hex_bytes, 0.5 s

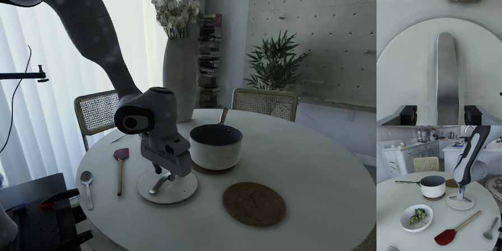R -83 437 638, -2 100 1, 76 2 -65, 47. Camera 484, 0 38 92, 100 1 0

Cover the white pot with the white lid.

8047FC7FE8008008005BB
